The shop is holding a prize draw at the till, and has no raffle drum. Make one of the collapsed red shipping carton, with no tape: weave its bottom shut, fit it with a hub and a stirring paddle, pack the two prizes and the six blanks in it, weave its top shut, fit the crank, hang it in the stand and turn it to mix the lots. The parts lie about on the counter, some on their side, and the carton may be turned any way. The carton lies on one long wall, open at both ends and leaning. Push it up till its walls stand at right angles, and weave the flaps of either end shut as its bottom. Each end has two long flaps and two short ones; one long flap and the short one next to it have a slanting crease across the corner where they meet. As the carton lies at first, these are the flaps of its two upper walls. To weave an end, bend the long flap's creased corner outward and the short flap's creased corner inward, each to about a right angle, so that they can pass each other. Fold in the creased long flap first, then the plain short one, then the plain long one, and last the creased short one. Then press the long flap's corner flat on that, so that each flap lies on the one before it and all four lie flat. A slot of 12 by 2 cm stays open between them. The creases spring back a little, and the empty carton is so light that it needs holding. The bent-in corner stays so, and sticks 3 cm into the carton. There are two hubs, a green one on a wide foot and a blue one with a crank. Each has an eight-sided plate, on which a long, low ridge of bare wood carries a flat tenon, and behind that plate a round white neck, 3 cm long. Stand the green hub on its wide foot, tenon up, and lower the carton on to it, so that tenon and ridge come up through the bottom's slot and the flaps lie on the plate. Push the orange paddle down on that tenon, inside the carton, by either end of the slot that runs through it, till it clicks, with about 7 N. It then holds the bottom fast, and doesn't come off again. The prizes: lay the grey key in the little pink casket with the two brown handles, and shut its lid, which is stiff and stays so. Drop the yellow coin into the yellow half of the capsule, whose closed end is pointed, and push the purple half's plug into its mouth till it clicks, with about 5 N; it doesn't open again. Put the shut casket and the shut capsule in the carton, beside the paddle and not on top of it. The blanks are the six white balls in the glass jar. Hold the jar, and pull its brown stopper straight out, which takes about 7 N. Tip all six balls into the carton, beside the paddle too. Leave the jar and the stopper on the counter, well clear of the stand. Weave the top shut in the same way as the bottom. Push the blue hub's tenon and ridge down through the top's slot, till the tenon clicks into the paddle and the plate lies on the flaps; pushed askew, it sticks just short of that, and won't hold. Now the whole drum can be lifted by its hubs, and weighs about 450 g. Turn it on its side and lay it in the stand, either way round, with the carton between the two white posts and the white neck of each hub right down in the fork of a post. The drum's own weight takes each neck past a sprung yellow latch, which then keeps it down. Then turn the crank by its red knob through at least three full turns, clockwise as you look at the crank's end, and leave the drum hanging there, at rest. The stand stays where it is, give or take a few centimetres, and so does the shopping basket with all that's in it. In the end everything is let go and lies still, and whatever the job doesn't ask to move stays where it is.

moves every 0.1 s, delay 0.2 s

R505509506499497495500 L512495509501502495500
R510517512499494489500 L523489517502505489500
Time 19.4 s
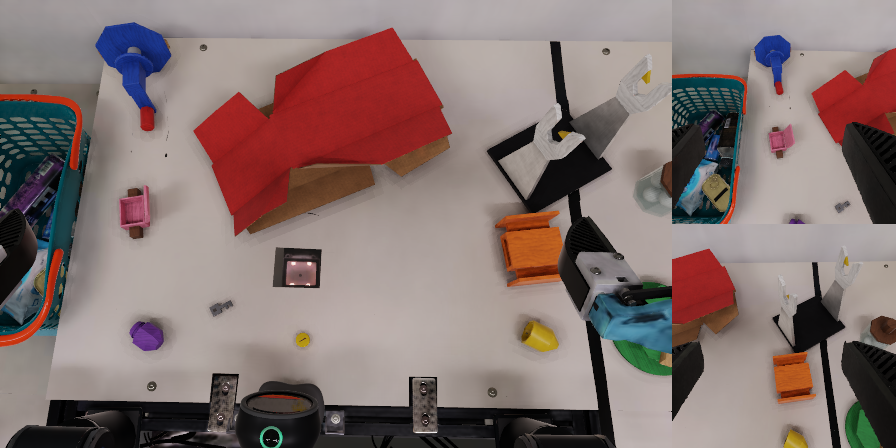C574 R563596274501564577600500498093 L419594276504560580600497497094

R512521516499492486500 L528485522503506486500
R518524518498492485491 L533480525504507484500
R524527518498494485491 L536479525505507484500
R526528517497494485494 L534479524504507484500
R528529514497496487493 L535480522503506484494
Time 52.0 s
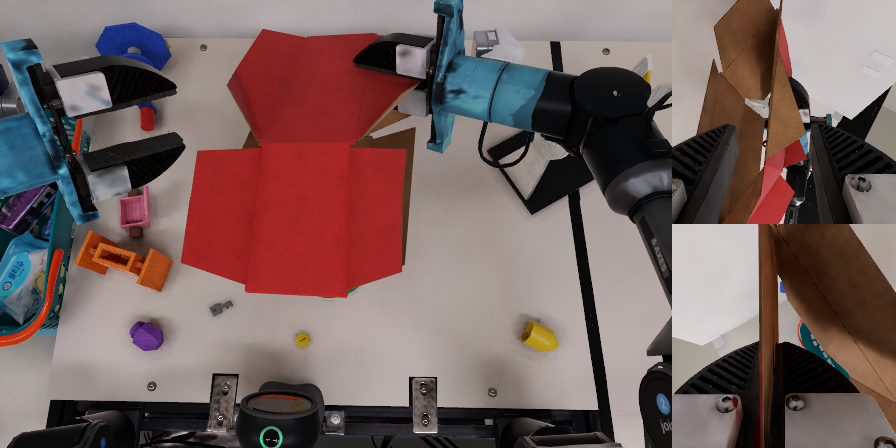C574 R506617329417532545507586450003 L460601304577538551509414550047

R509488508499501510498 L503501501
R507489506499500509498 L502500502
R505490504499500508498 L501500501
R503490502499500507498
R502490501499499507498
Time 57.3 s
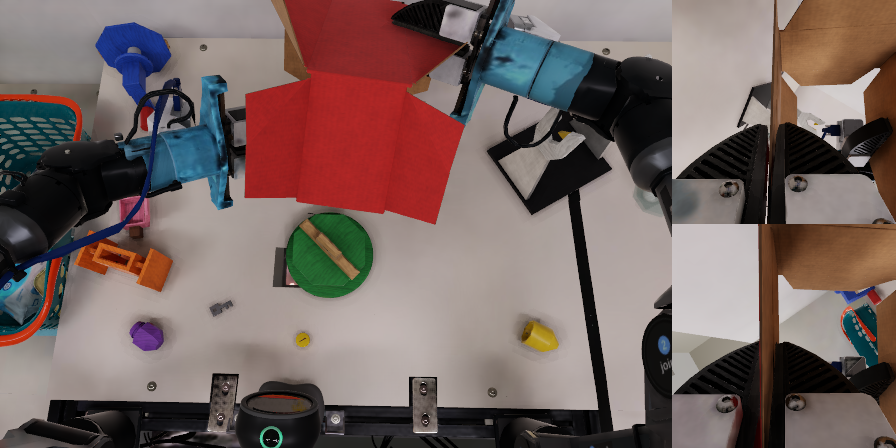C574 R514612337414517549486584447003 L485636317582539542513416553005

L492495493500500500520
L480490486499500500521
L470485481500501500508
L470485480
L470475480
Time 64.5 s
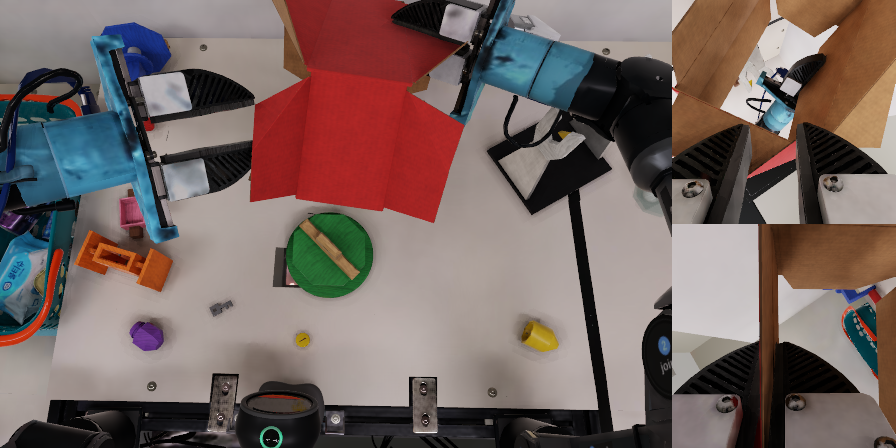C574 R514612337415516549485583447003 L479598300582539541484446583029

L482493492505503504514
L475487491509505505500
L471481492513506507496
L480477501517508509482
L490476510520509510483
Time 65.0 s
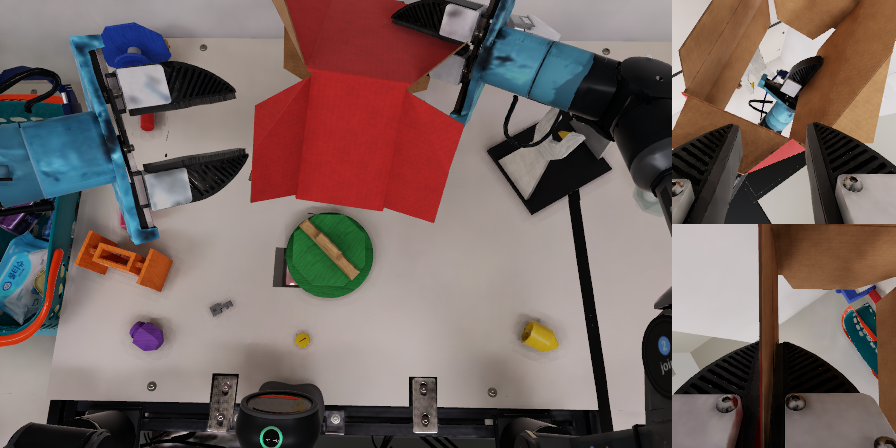C574 R514612337415516549485583447003 L474597299582539541487443581041

L497479517521509511478
L498483522521508512485
L501483525519507511488
L505481526518507510494
L513482528512506507493
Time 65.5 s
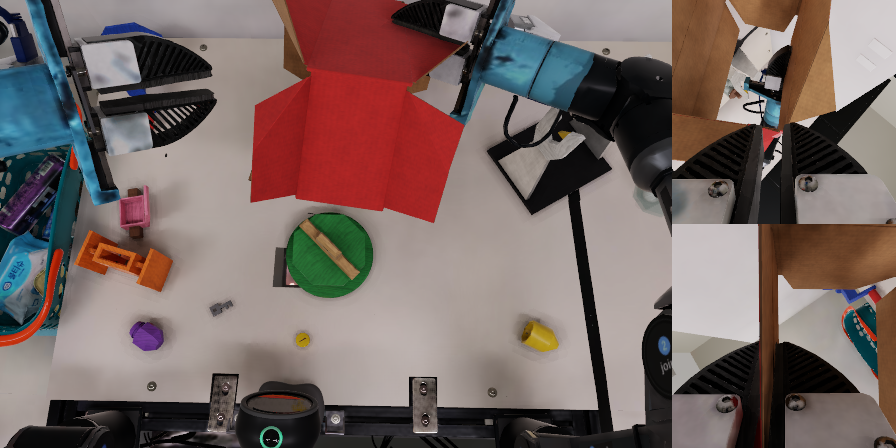C574 R514612337415516549485583447003 L471588306582537543501423564010

L519483530507504505500
L514489521503502504500
L515497517
L518502516501500502500
L522502517
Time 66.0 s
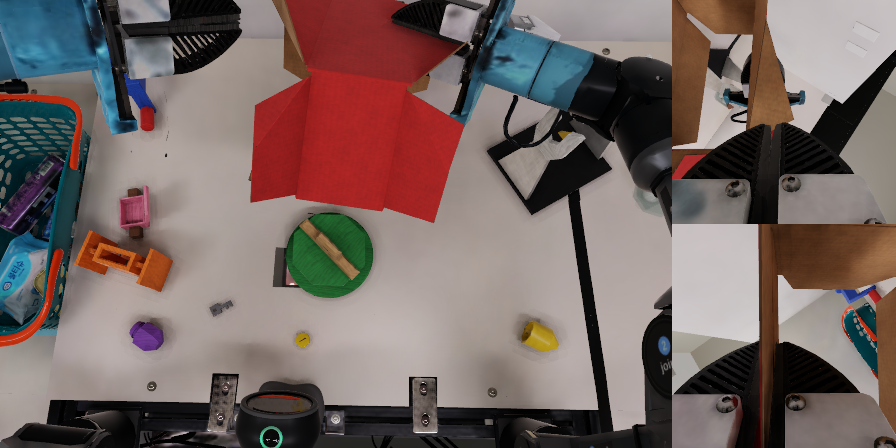C574 R514612337415516549485583447003 L478583316583538541511417554000

L523501517
L523499517
L522498516
L513498512
L504495515
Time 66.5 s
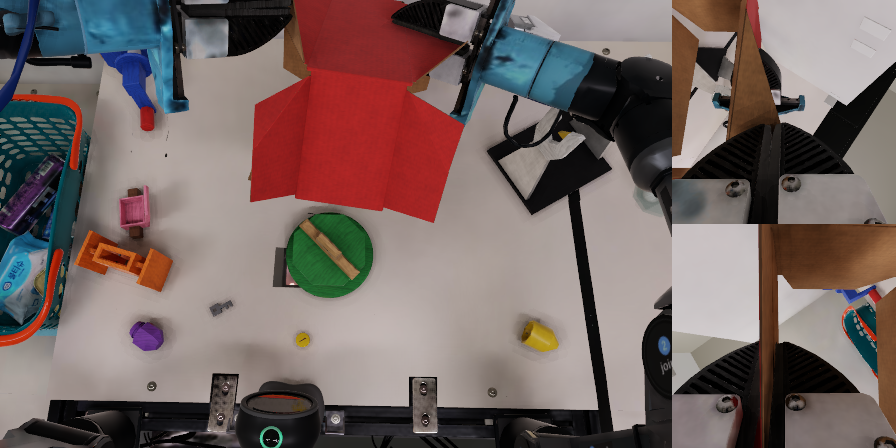C574 R514612337415516549485583447003 L488585321583539539513417555000

L498492517
L496491518
L495493514
L494494511
L493495509
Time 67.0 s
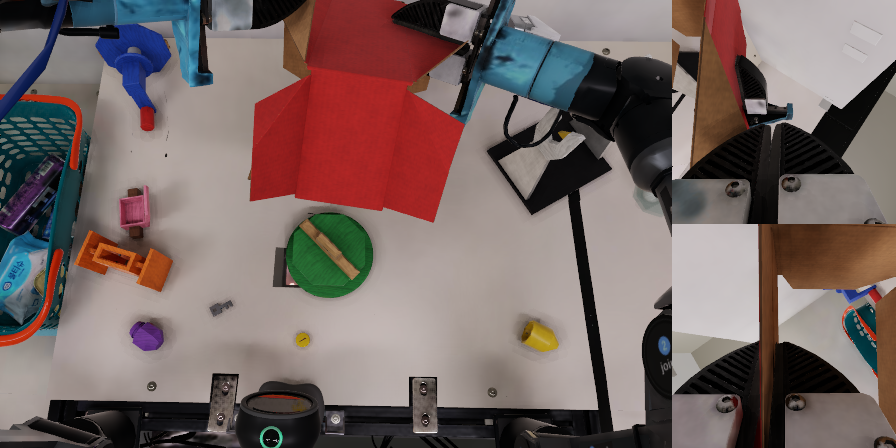C574 R514612337415516549485583447003 L492583327583538540512417554000

L493495509
L493496509
L493496509
L492497506
L493498504
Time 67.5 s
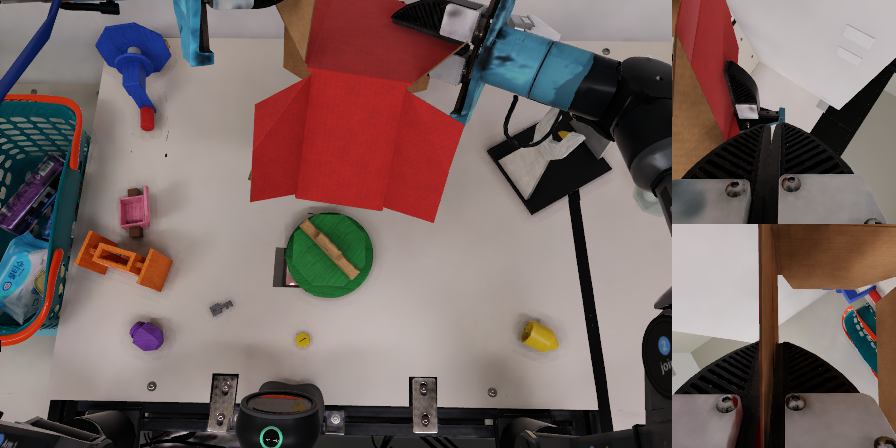C574 R514612337415516549485583447003 L492582331584538540512417554000

L493498502
L493498501
L493498501
L493498501
L495498501
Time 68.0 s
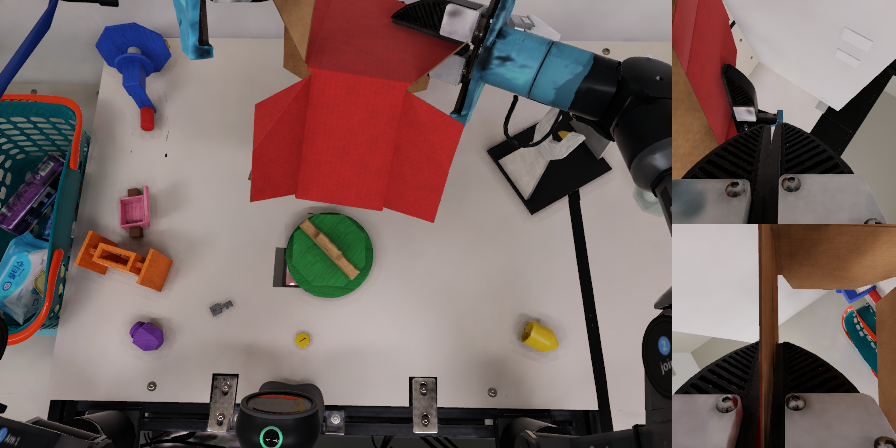C574 R514612337415516549485583447003 L492582332583538540512417554000

L497499500
hold
hold
hold
L499507512
